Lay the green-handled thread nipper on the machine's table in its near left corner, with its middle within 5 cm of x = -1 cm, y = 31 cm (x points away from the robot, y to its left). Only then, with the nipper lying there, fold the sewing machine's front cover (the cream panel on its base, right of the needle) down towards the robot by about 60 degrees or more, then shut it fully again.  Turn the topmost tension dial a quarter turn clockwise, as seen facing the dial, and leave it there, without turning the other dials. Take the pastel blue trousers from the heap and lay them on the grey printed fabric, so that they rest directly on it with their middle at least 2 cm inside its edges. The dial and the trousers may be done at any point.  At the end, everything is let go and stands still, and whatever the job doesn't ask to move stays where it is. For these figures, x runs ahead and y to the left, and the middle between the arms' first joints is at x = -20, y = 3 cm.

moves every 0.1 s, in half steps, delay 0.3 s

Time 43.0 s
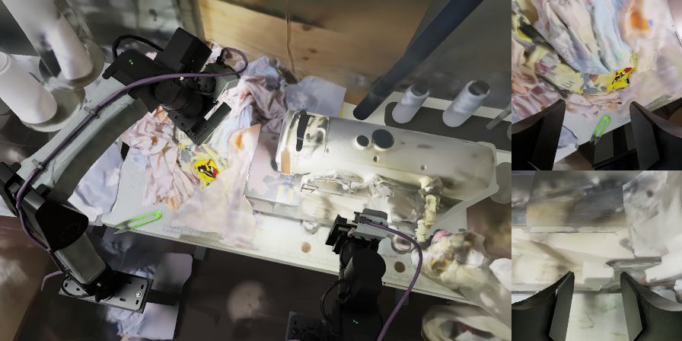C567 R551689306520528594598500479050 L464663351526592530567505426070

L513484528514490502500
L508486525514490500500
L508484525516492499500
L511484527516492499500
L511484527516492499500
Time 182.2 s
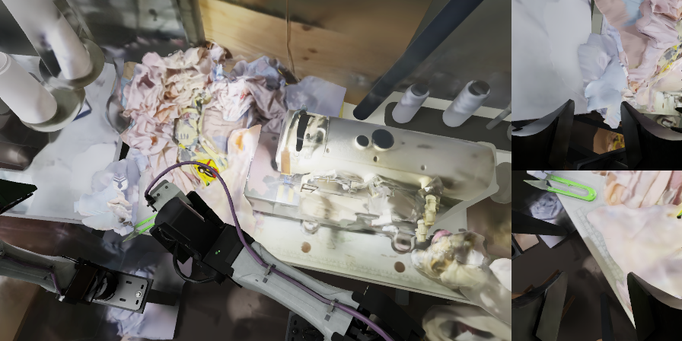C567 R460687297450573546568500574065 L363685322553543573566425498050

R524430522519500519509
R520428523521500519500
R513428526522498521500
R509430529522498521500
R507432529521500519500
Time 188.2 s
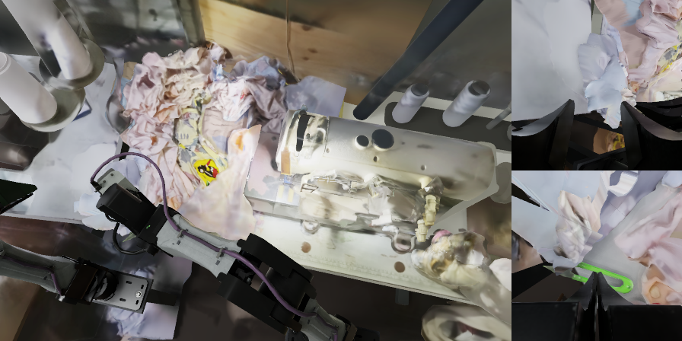C567 R421703312446571546566501575000 L363685322553543573566425498050

R497552505499506494500
R498546502499506494500
R498540502499506494500
R500534502499506496500
R500534502499506496500
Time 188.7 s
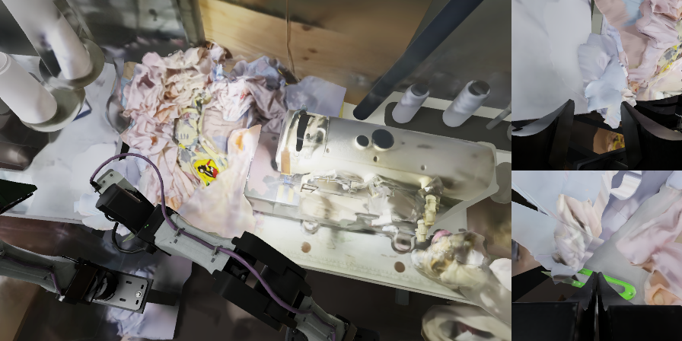C567 R420706313447571546566501575000 L363685322553543573566425498050

R502538502499506494500
R502538500499506494500
R504534499497506494500
R502522500
R502506502
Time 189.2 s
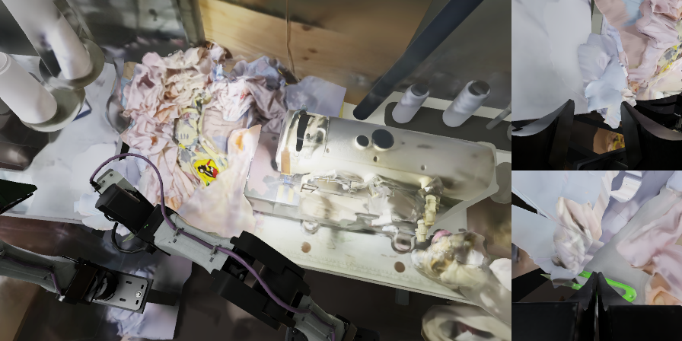C567 R420707313447571546566500575000 L363685322553543573566425498050

hold
hold
hold
R496506503
R493512505
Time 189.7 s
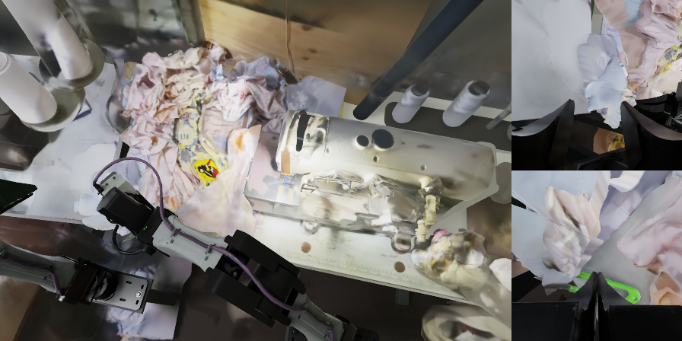C567 R420710313449573547568500573000 L363685322553543573566425498050

R491520508
R491528510
R490526510
R486520515
R483510517
R483510517
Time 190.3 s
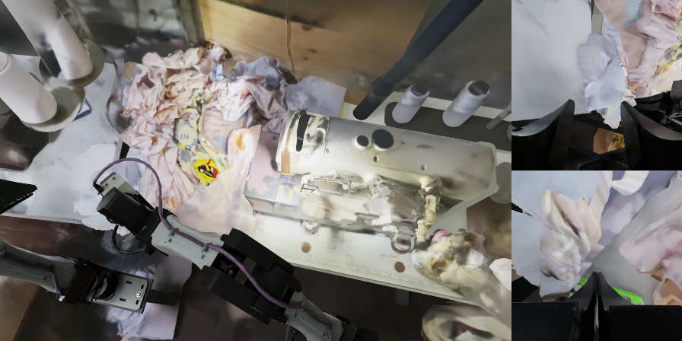C567 R419714314450573547568500573000 L363685322553543573566425498050

R484510515
R486510515
R490512512497498494500
R492514512497498492500
R493518509496498490500
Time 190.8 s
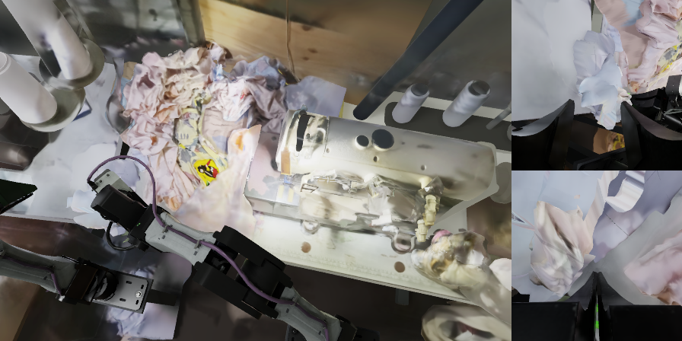C567 R413714317447570548568501573000 L363685322553543573566425498050

R495518509496498490500
R505520505496498490500
R507518505496498490500
R505518505496498490500
R503518508496498490500
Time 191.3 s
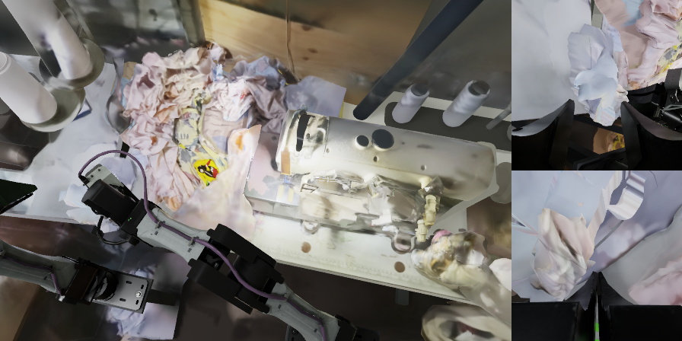C567 R408713320447569548568501573000 L363685322553543573566425498050

R503518508494498491500
R505520507494498491500
R506520509494498491500
R509520505496498490500
R515522504494498491500
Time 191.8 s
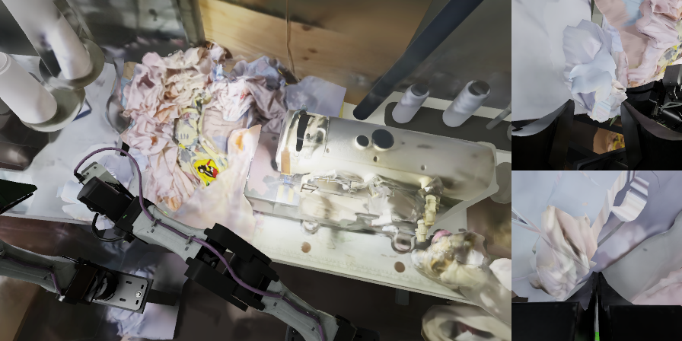C567 R405713322447569548568501573000 L363685322553543573566425498050

R518522501494498491500
R518520501494498491500
R518520501496498490500
R518520501497498492500
R516518501497498492500
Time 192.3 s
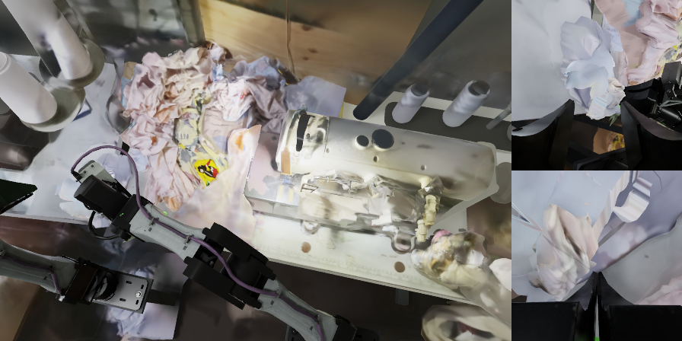C567 R404713322447570548568501573000 L363685322553543573566425498050

R512516500497498494500
R510514496497498494500
R505512495
R505512495
R505512495
